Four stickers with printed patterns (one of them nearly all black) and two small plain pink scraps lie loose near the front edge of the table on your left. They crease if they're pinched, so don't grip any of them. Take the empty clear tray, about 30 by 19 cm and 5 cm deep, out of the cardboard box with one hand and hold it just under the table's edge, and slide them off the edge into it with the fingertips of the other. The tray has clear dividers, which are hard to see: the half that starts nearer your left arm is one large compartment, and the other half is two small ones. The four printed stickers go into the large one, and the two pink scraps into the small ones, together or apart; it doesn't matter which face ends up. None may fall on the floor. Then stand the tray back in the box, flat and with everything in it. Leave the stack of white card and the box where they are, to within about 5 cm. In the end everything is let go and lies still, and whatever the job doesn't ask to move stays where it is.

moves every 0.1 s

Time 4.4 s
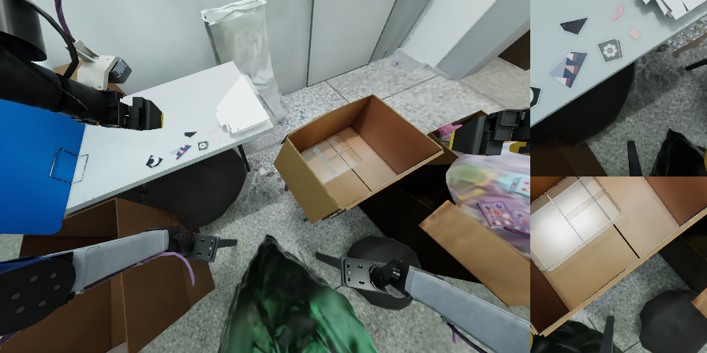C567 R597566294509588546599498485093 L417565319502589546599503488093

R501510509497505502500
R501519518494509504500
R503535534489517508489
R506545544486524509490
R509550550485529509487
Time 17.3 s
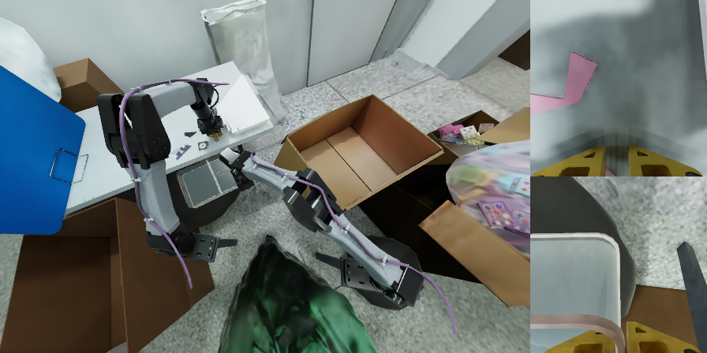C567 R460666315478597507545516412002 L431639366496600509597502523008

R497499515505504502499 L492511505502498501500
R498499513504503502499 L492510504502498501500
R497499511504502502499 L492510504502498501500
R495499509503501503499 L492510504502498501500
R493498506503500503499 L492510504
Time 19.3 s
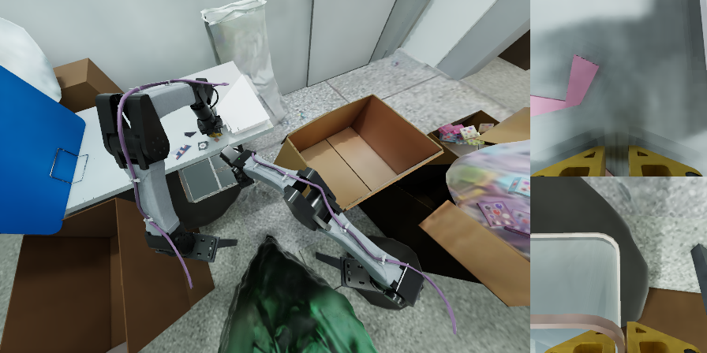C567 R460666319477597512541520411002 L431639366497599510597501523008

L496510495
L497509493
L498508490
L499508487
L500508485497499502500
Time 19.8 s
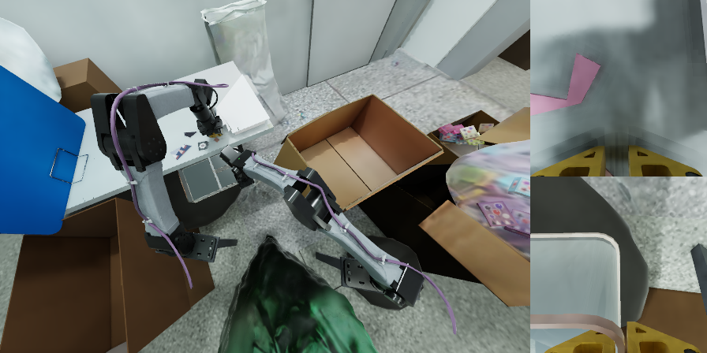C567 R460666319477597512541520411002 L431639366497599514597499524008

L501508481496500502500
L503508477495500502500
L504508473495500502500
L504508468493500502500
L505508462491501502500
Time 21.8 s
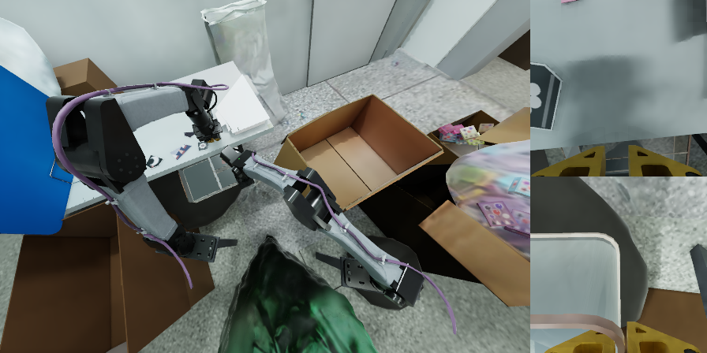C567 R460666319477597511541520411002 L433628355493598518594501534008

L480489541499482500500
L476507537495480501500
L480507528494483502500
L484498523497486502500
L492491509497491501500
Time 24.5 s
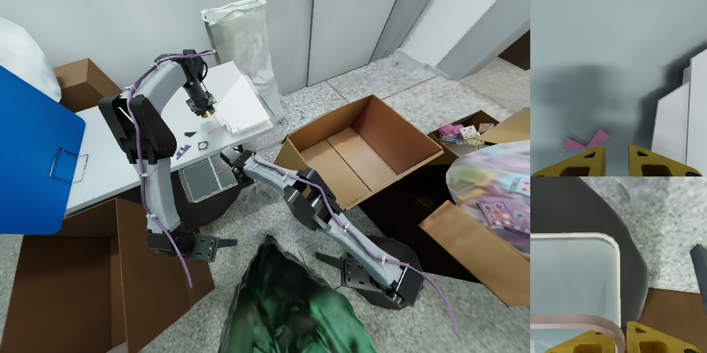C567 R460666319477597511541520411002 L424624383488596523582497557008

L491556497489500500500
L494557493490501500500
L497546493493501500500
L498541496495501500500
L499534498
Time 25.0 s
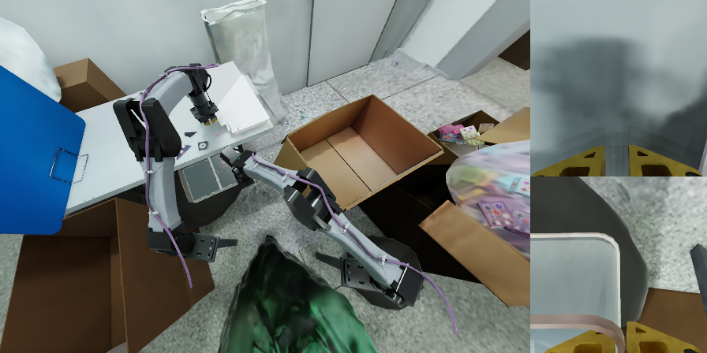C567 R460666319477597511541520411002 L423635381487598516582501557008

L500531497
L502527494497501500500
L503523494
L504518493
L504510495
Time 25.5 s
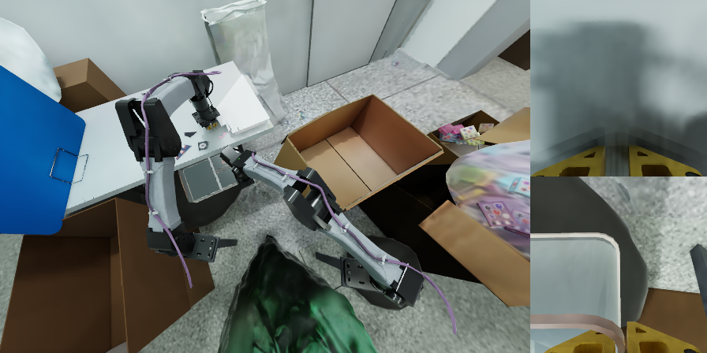C567 R460666319477597511541520411002 L423639379487598513582503557008

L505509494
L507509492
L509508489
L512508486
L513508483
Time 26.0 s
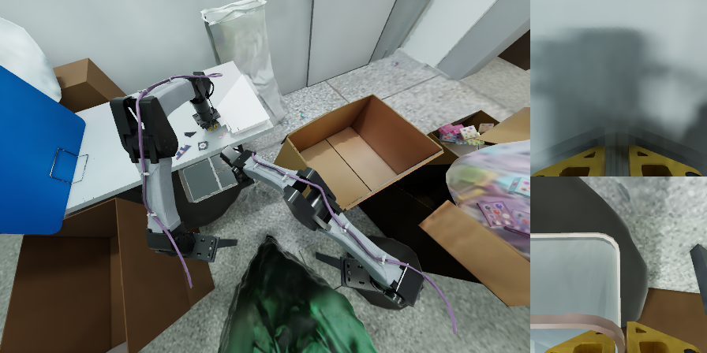C567 R460666319477597511541520411002 L424639377486598515582503557008

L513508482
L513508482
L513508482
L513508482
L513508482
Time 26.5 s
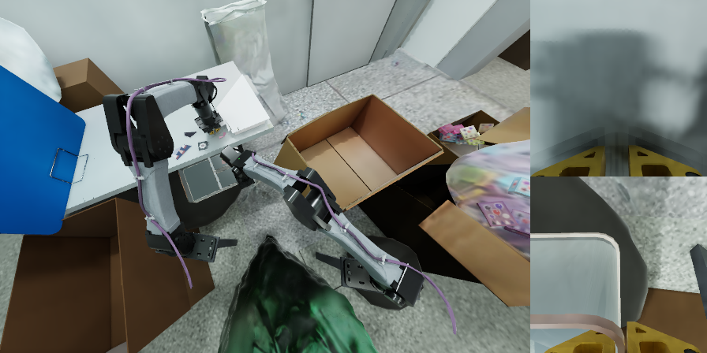C567 R460666319477597511541520411002 L427639371486598515582504556008

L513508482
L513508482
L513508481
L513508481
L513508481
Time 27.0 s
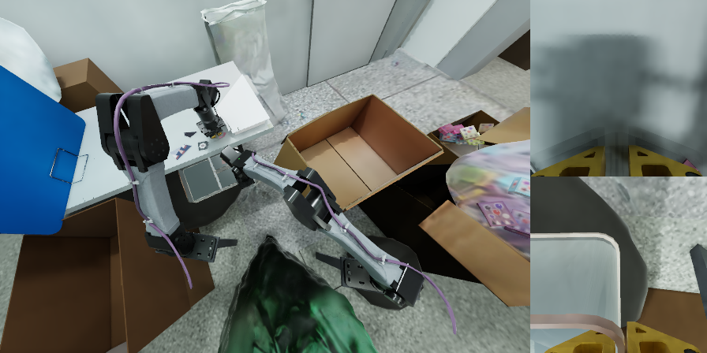C567 R460666318477597511541520411002 L430639365486598515582504556008

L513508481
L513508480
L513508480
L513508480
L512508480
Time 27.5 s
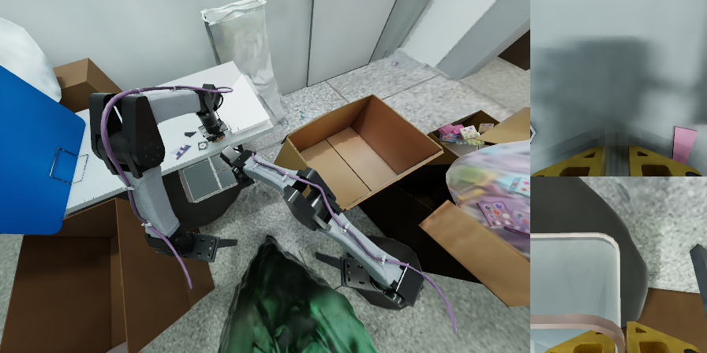C567 R460666318477597511541520411002 L433639359485598515583504556008

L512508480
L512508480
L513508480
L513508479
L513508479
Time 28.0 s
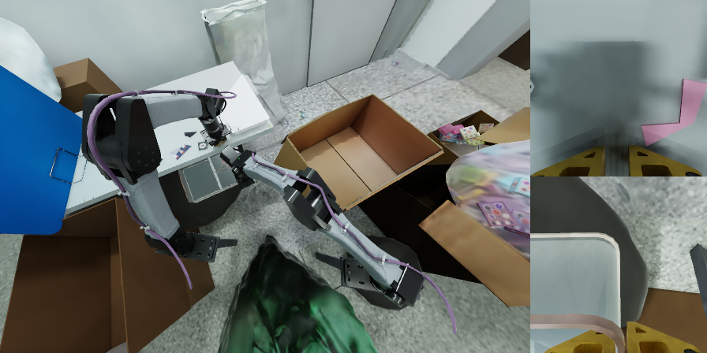C567 R460666318477597511541520411002 L436639354485598515583504556008

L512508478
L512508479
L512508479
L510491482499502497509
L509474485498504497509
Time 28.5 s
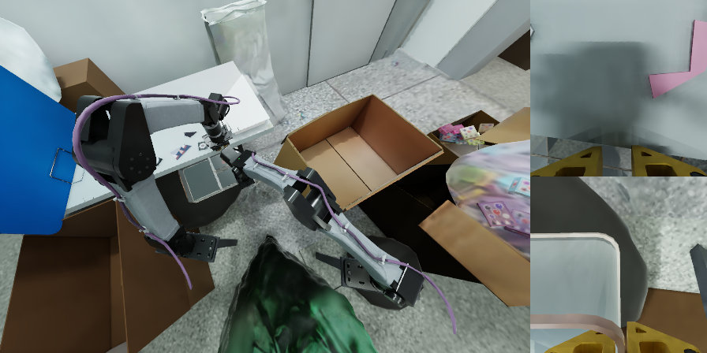C567 R460666318477597511541520411002 L439638348485598515583504556014

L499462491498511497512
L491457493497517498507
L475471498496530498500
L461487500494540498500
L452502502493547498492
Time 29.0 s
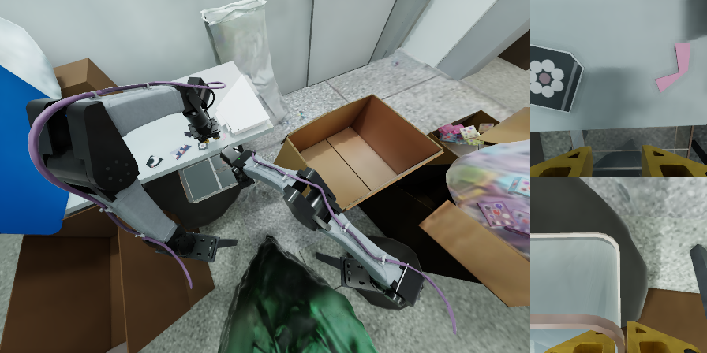C567 R460666318477597511541520411002 L429626350489598518594504534021

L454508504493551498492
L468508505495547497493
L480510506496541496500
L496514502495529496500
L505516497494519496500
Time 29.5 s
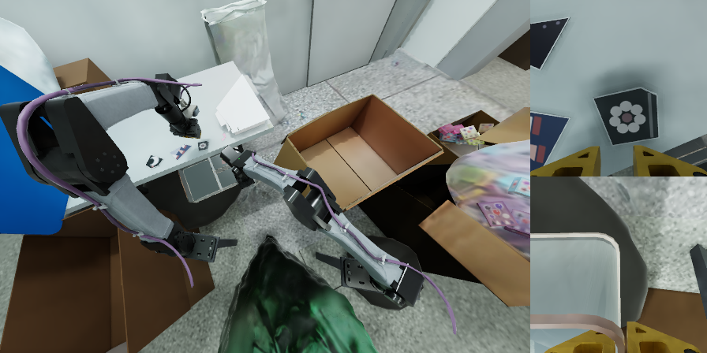C567 R460666318477597511541520411002 L414625354495598519600507493014

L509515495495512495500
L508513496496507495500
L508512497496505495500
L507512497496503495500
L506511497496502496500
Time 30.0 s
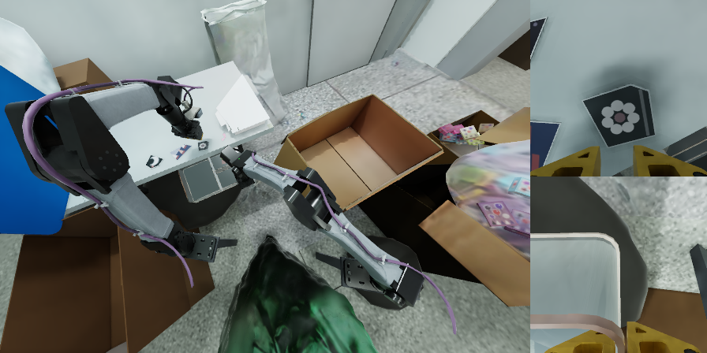C567 R460666318477597511541520411002 L415627353498599517599504485014

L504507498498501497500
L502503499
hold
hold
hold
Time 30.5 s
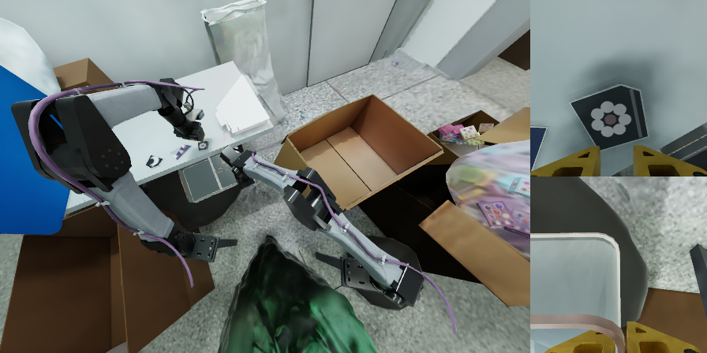C567 R460666318477597511541520411002 L416628353501599515599502484014

hold
L501501511
L504502522
L507507531
L509512531499498500500
L509519520498498500500
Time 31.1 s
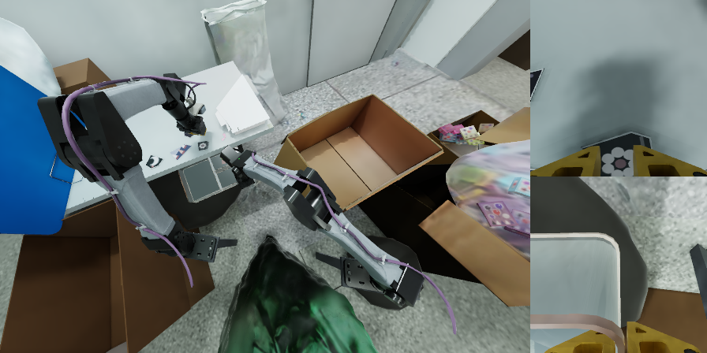C567 R460666318477597511541520411002 L416631363501599517599502484014

L509523511498498500500
L508525503
L506526504
L505525504
L505526504
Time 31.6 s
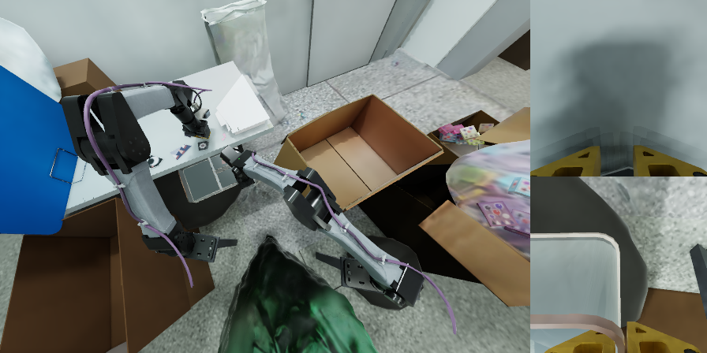C567 R460666318477597511541520411002 L417638363501599513599501485014

L504519502
L503511501
L502510499
L501510496
L500509494
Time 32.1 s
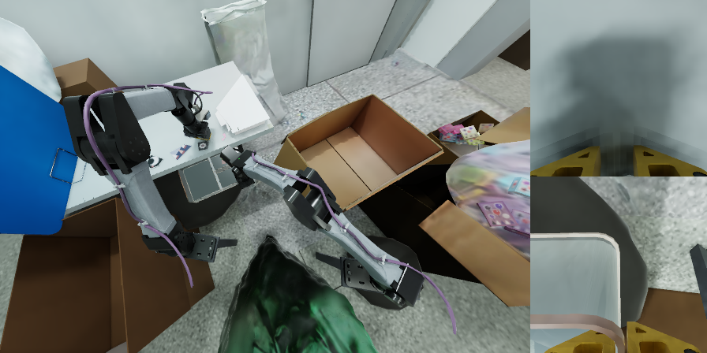C567 R460666318477597511541520411002 L417639363501599515599501485014

L500508492
L500508489
L499508487
L500508483498505501500
L500508478497509501500
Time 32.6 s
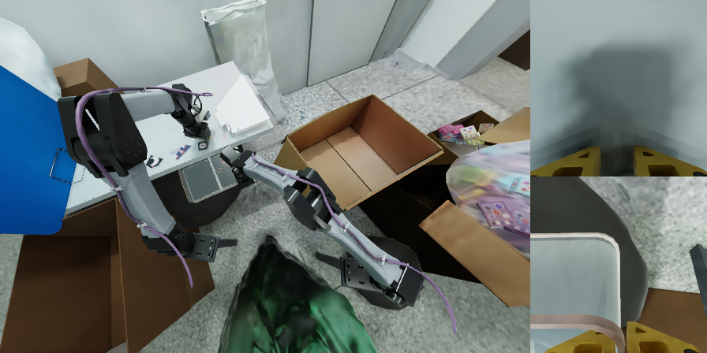C567 R460666318477597511541520411002 L417639363501598519599502483014

L498508474496515501500
L497508470495518501500
L495508470495518501500
L495508470495517501500
L494508471495512501500
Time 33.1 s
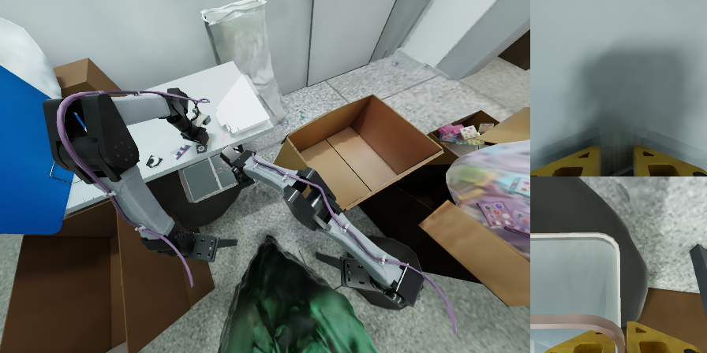C567 R460666318477597511541520411002 L416639358505598519594502465014

L492508471495508501500
L491508471495505501500
L490508470495503501500
L490508470495501502500
L490508470495501502500
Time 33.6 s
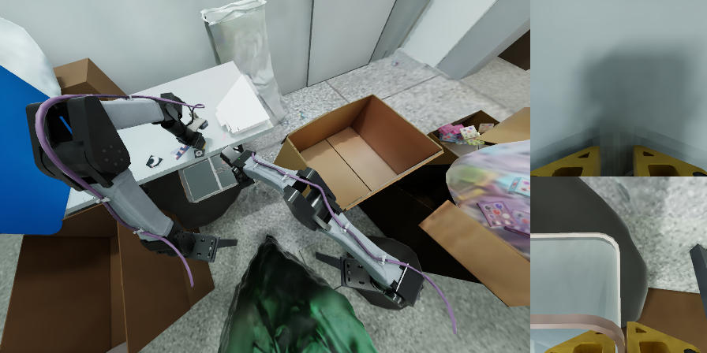C567 R460666318477597511541520411002 L413639352507598519592501461014

L490508471495501502500
L489508471495500502500
L488508471495500502500
L488508470495500502500
L488509470495500502500
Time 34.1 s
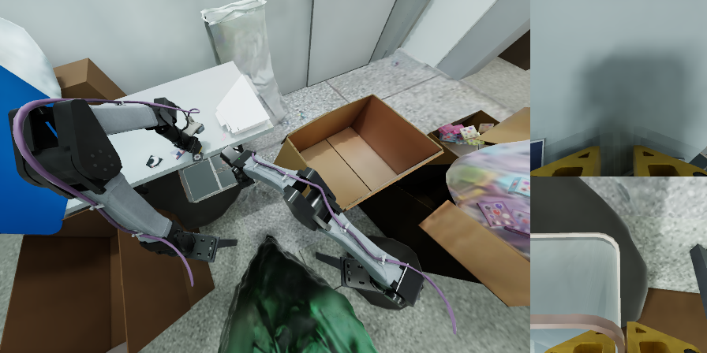C567 R460666318477597511541520411002 L410639347507598519592501460014

L488509470495500503500
L489509470495500503500
L488509469495500503500
L488509469494500503500
L488509469494500502500
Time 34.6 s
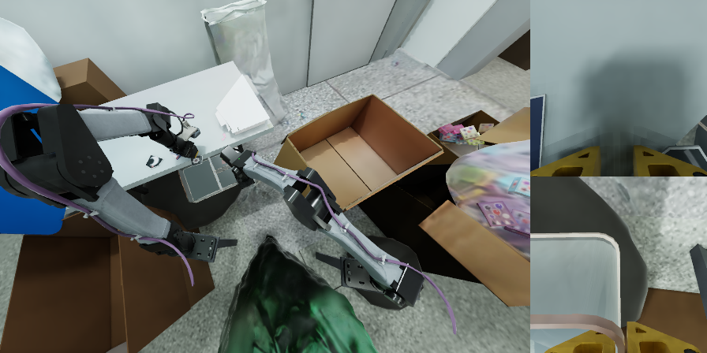C567 R460666318477597511541520411002 L407639342508598520591501460014

L488509469494499503500
L488509468494499503500
L488509467494499503500
L488509468494500503500
L490492471494497503500
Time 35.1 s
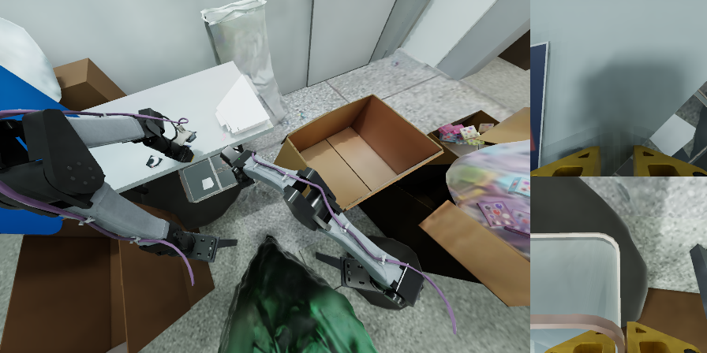C567 R460666318477597511541520411002 L403639337508598520592500460014

L492475474493494503500
L491464483494486503500
L488454496497480503500
L483461510499467503500
L481474513499457503500
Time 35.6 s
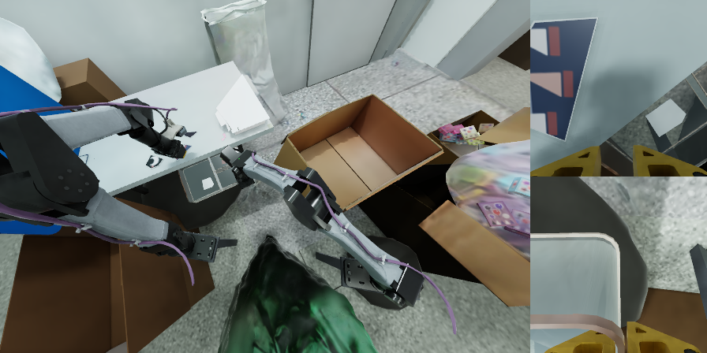C567 R460666318477597511541520411002 L399629336504598517598500478014

L479488514497450502500
L478498517496447501500
L477505520496447501500
L477506520497447502500
L480504515497455502500
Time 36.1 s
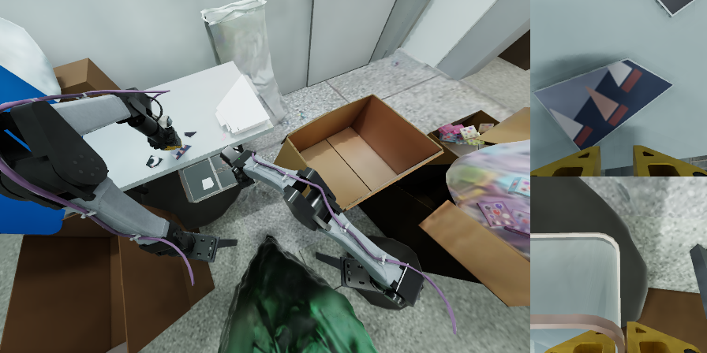C567 R460666318477597511541520411002 L393628344496599515594499535014

L483501512498463503500
L489500504498475503500
L492500499498484503500
L495500497497490503500
L495500498498494503500
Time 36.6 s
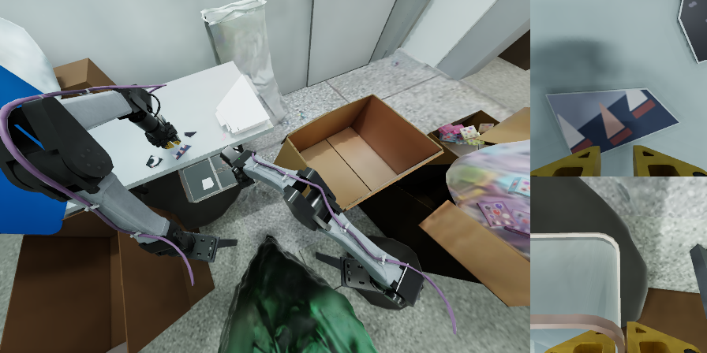C567 R460666318477597511541520411002 L391629347493599513583498556014

L495500498498495504500
L495500498498496504500
L496500498498497503500
L497500499
hold
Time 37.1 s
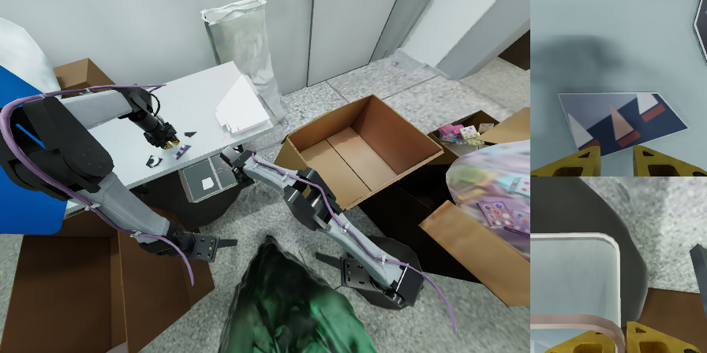C567 R460666318477597511541520411002 L389628346490599511580502559014

hold
hold
hold
hold
L495501510
L489502519
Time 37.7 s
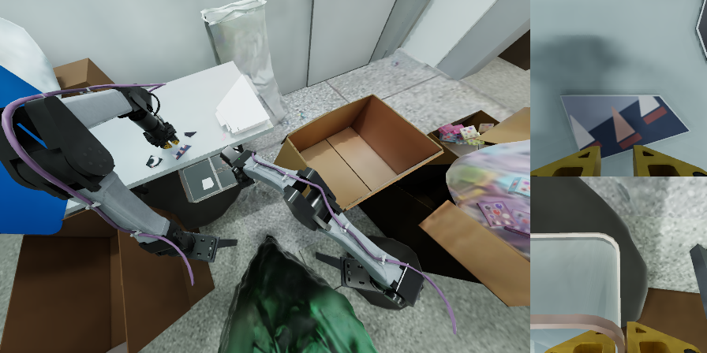C567 R460666318477597511541520411002 L388628348489599511580502560014

L486507526
L485513524
L488519514
L491523507
L495524502
